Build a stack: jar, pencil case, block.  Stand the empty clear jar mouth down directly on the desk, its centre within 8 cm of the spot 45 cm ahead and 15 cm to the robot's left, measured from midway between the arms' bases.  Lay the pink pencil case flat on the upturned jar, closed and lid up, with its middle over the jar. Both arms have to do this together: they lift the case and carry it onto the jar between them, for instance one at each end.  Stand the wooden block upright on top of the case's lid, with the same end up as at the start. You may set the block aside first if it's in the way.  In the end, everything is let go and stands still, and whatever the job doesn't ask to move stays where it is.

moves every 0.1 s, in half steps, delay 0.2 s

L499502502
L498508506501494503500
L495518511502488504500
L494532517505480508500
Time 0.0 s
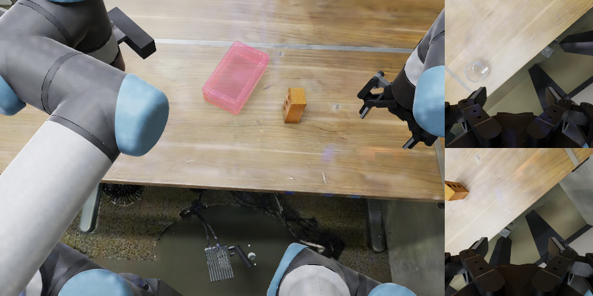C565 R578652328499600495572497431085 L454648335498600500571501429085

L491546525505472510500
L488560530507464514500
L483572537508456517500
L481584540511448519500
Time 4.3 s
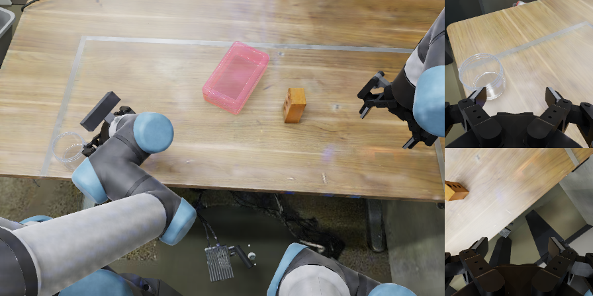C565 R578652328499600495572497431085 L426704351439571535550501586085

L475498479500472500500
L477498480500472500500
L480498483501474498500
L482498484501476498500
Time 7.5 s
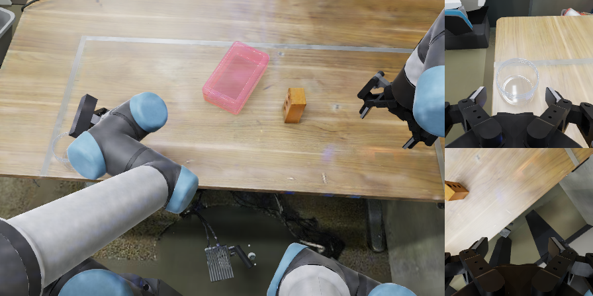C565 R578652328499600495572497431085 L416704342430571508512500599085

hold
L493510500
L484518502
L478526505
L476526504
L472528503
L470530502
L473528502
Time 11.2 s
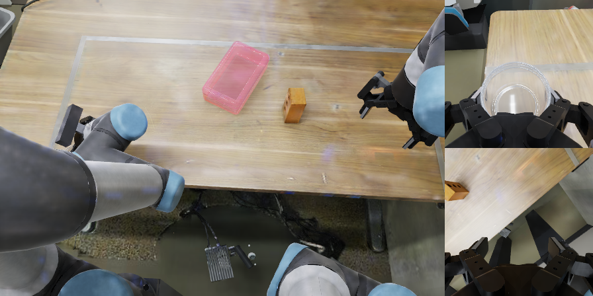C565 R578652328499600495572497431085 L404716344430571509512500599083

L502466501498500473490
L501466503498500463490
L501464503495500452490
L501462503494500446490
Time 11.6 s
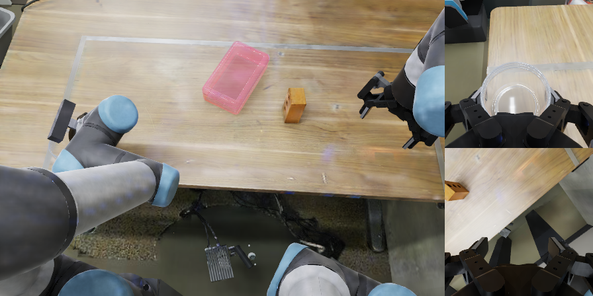C565 R578652328499600495572497431085 L404713344437577508513501599083

L501470503495500456490
L501476503498500470490
L500484504499500483490
L498490503501498491490
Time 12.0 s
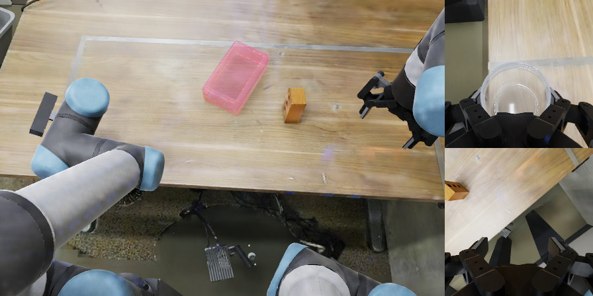C565 R578652328499600495572497431085 L405710344453588505513501599083

L498492503
L498494503
L498496503
hold
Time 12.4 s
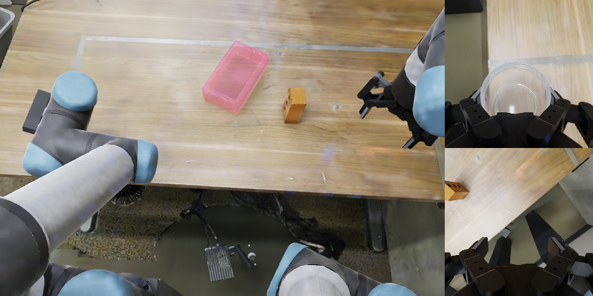C565 R578652328499600495572497431085 L405708344458591505513501599083

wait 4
L504500500
L513502506504496498490
L526502512506490494490
L544504521509484489490
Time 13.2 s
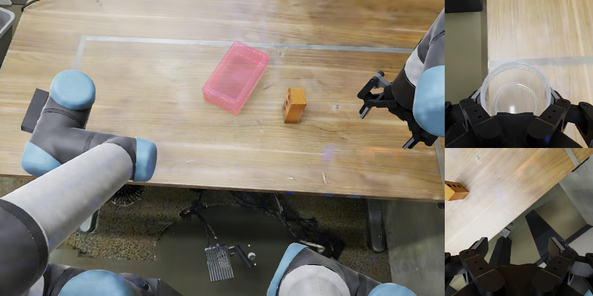C565 R578652328499600495572497431085 L405708344458591505512500599082

L563504528513476487490
L582504536516468482490
L600506541517460478490
L617504544519454474490
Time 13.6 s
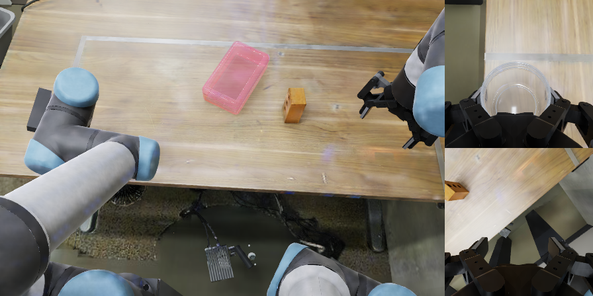C565 R578652328499600495572497431085 L409708347461592506505496600082

L631504544518448471490
L641504543517444470490
L650502540515440469490
L658500535512438467490
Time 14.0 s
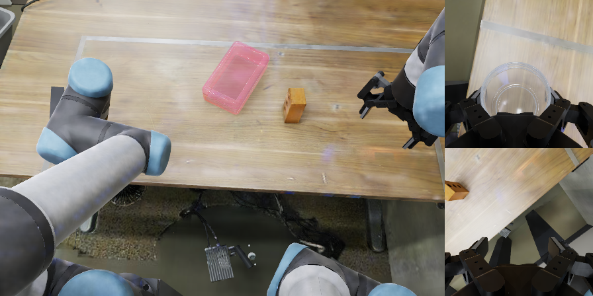C565 R578652328499600495572497431085 L422708352470595507486488598082

L661498530509438468490
L663498524506438468490
L660496517502438471490
L654494511500440471490
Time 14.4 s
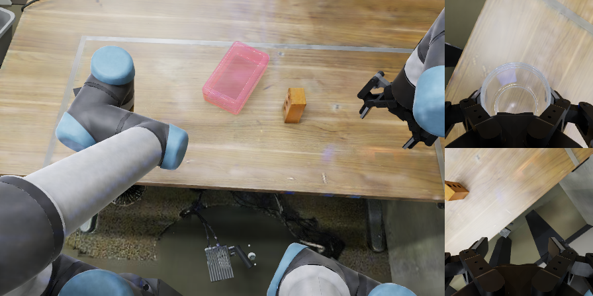C565 R578652328499600495572497431085 L440708357481598507460486590082

L646494506497442475490
L637492502495448478490
L623492498494452480490
L605494496494460484490
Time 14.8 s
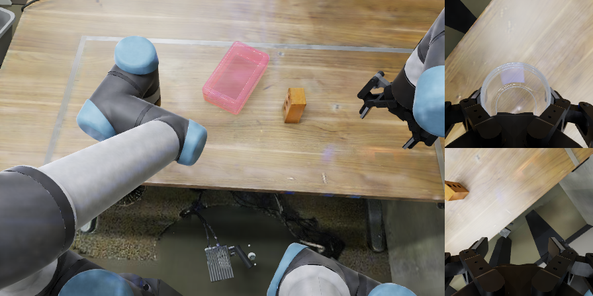C565 R578652328499600495572497431085 L458707359491600504437491577082

L585496493494468487490
L563498495495478490490
L541498495497486493490
L524500496498492496490
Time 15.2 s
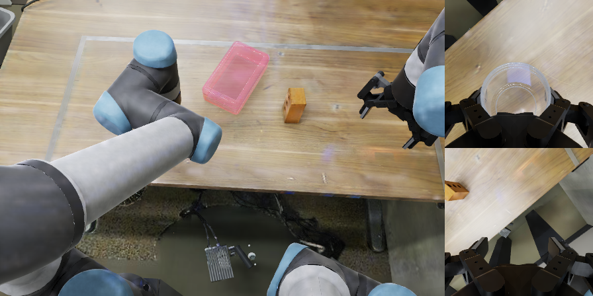C565 R578652328499600495572497431085 L471706359498600502423497564082

L514502497
L509502497
L507502497
L506502499
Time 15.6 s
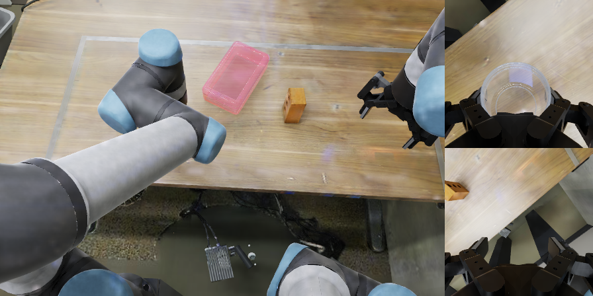C565 R578652328499600495572497431085 L474706358500600501420500560082

hold
hold
hold
hold
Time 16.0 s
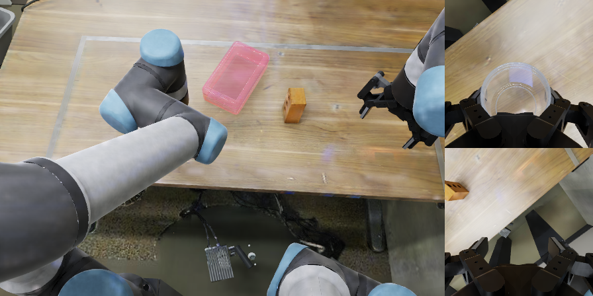C565 R578652328499600495572497431085 L475706358500600501420500560082

hold
L499506502513500491490
L501510503524500482490
L502516504536500473490
L502518504543500466490
L500518504548500462490
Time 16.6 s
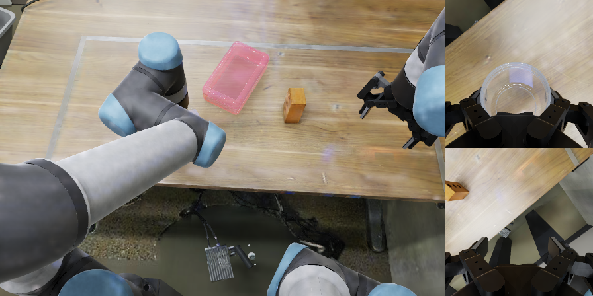C565 R578652328499600495572497431085 L475707359503600504420500560082

L500516504551500461490
L498516503551500461490
L499516502551498461490
L499516502551498461490
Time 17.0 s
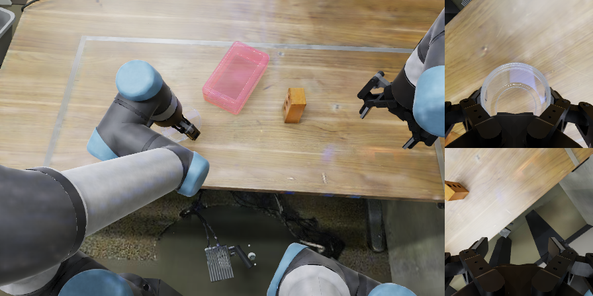C565 R578652328499600495572497431085 L476709360518596523421500561082

L497516501551498461490
L497516501550498463490
L496514500546500465490
L495518497535500475490
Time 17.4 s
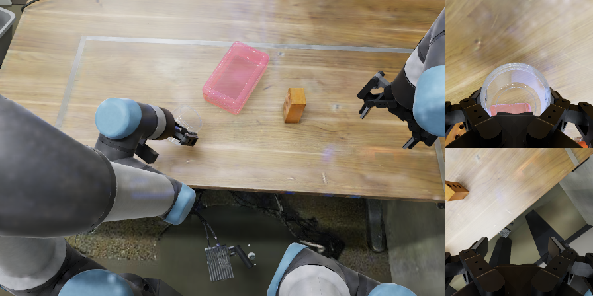C565 R578652328499600495572497431085 L477712360533584543420500561082

L495522497522500484490
L493524496513500491490
L495526497506498494490
L495522497
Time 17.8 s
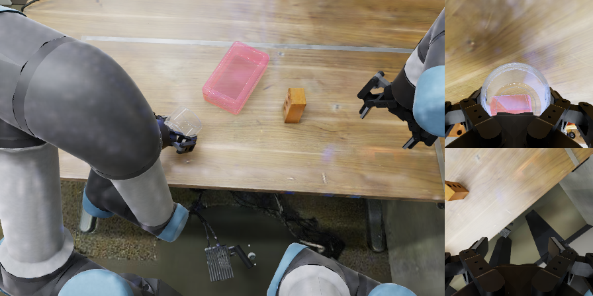C565 R578652328499600495572497431085 L477714361542572555421500561082

L495520497
L494514498
L496508500
L496504500
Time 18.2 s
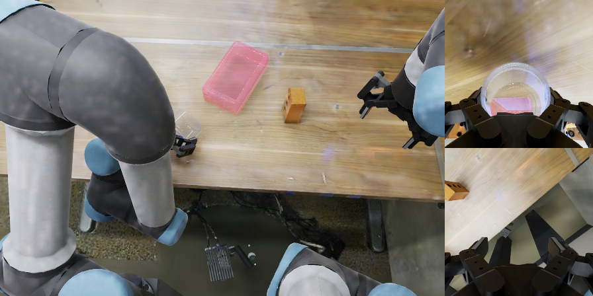C565 R578652328499600495572497431085 L477717360543571556420500561082

L496502500
L496502500499500502514
L496502500
L496502500
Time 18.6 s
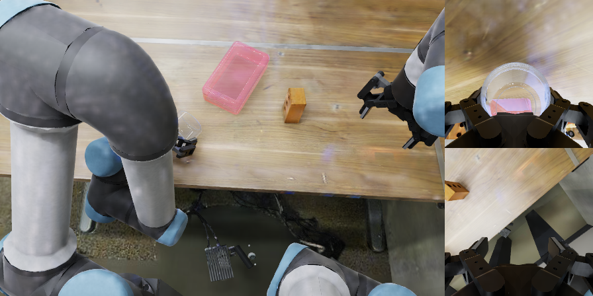C565 R578652328499600495572497431085 L477717360543570557420500561082

L496502500
L494502498
L496500500
L496498500
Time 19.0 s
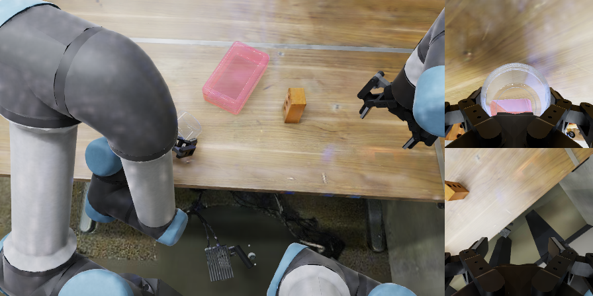C565 R578652328499600495572497431085 L477718360543571556421500561085

L497498501
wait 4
L501494498497500501500
L501488498495500504500
L500486500485500512500
L500484500476500518500
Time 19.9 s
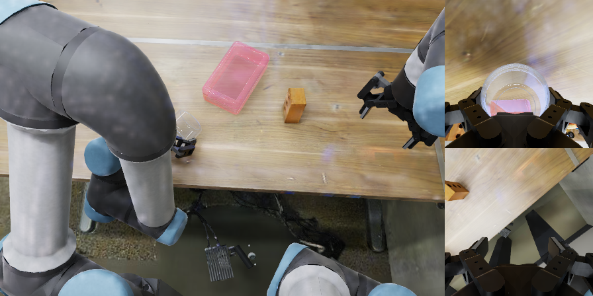C565 R578652328499600495572497431085 L476717360543571556420500561085

L502488501464500527500
L504490500458500532500
L506484499450500537500
L506478499448500540500
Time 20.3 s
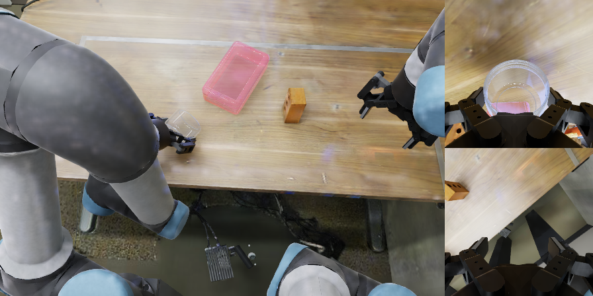C565 R578652328499600495572497431085 L476716360537579549420500560085

L504480498445500541500
L504482498445502541500
L504486498445502541500
L504490498445502541500
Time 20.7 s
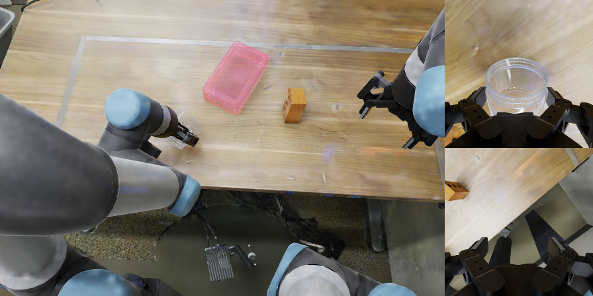C565 R578652328499600495572497431085 L476715361523592531420500560085

L503494499445502541500
L503496499444500543500
L503498499444500543500
L503500499444500543500
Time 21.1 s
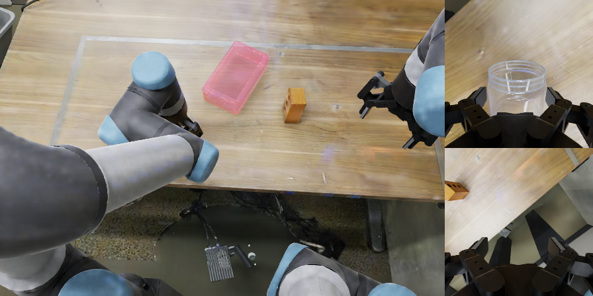C565 R578652328499600495572497431085 L476714361507599508420501560085

L504500500447502542500
L504502500447502542500
L504502500458502532500
L504502500458502532500
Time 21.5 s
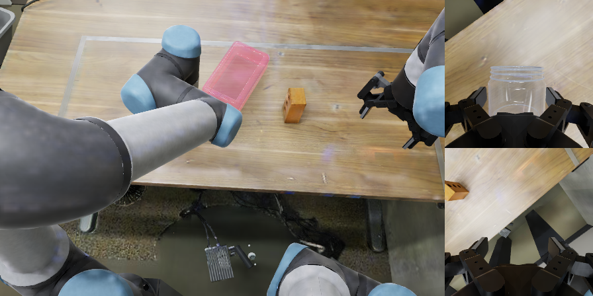C565 R578652328499600495572497431085 L476714361489598485420500560085

L504502500458500532500
L504504500457500534500
L506504502457500534500
L506504502458500532500
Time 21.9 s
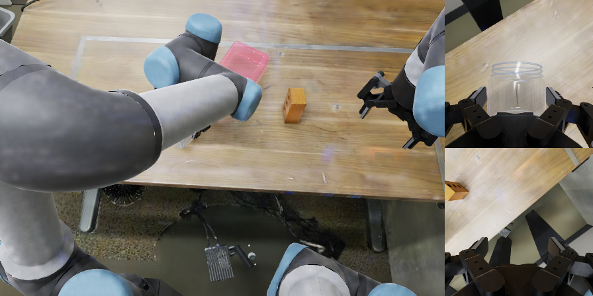C565 R578652328499600495572497431085 L476714361476592468420500560085

L506504502459502531500
L506504502464502527500
L503506502469502523500
L503504502478502516500
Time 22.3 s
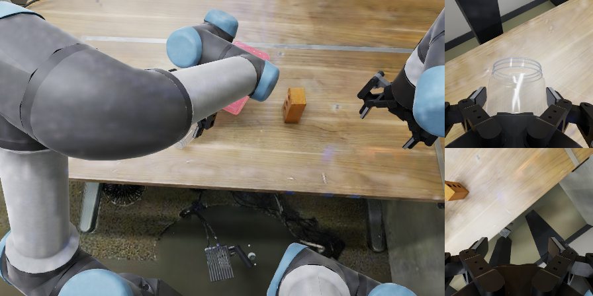C565 R578652328499600495572497431085 L476714361464580452420500560085

L504504500486500510500
L504504500493500507500
L504504500
L504504500
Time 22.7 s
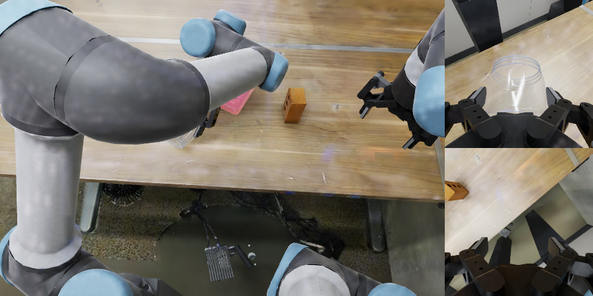C565 R578652328499600495572497431085 L476715361459572444420501560085

L504504500
L504502500
L504502500
hold
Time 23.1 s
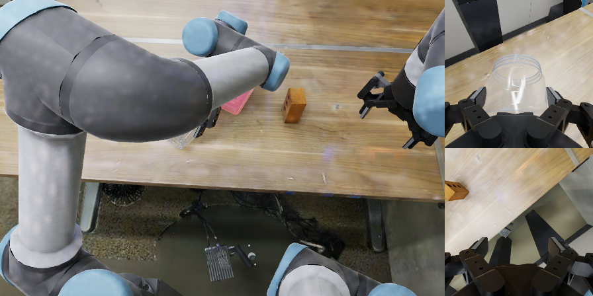C565 R578652328499600495572497431085 L476715361458571444420500560085

hold
hold
hold
hold
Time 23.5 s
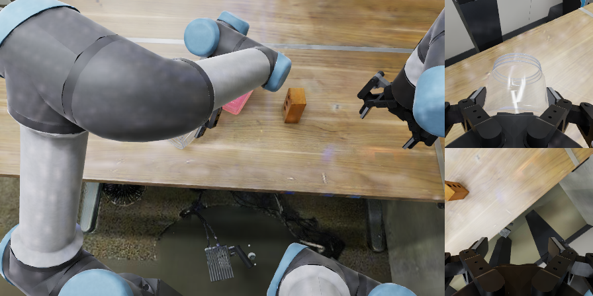C565 R578652328499600495572497431085 L477715361457571444420500560085

L497506501
L497514501
L497518501
L497520501
L496518500
L496516500
L496512500
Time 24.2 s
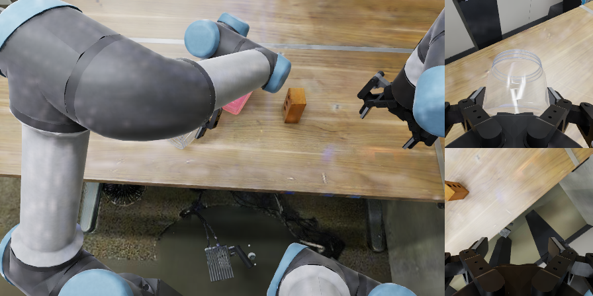C565 R578652328499600495572497431085 L477717361457571444420500560085

L496508500
L494506498
L494504498
L494504498498500499460
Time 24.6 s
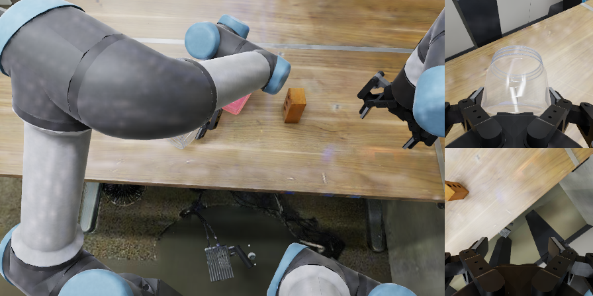C565 R578652328499600495572497431085 L477718361457571444420500560085

L496502500498500499460
L498500499498500499460
hold
L500500500500500500460
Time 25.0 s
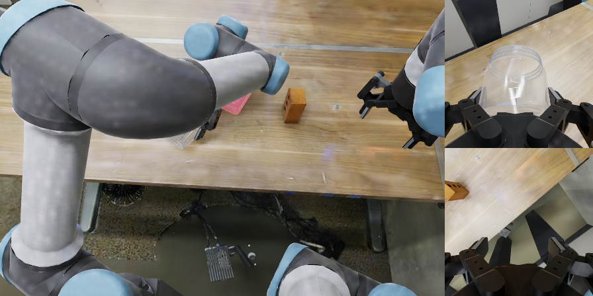C565 R578652328499600495572497431085 L477719361458571444420500560083

L500500500500500500460
L500500500500500500460
hold
hold
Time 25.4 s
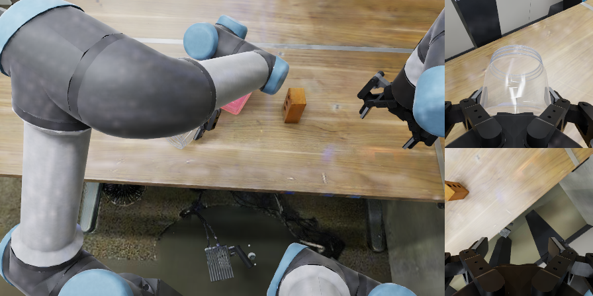C565 R578652328499600495572497431085 L476719361458571444420500560081

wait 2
L502488501505500496490
L502476501513500491490
L503470502514500490490
L505464503526500481490
L506460506536500473490
L506462506542500468490
L506464509547500464490
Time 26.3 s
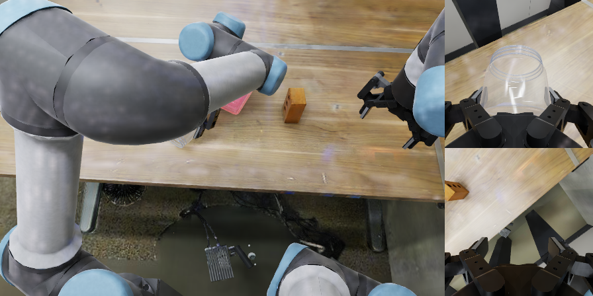C565 R578652328499600495572497431085 L477716361461576448420500560081

L506468509551500461490
L506474509552500460490
L507476507554500461490
L507478507555500459490
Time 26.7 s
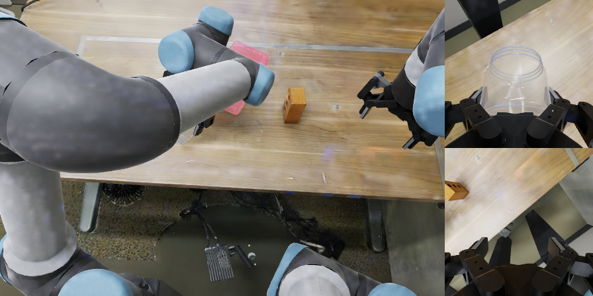C565 R578652328499600495572497431085 L477713362472589463420500560081

L507480507555500459490
L506480506555500459490
L506484506555500459490
L504486505555500459490
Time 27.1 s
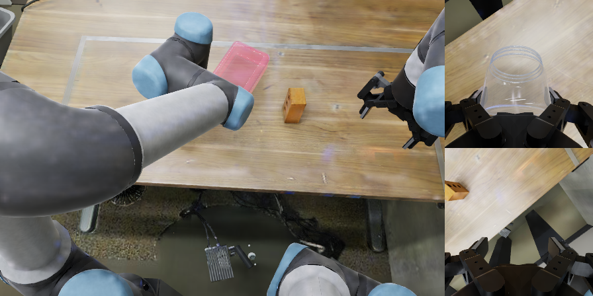C565 R578652328499600495572497431085 L478711363488598484420500560081

L504490505555500459490
L504492505555500459490
L504492505555500459490
L504492505555500459490
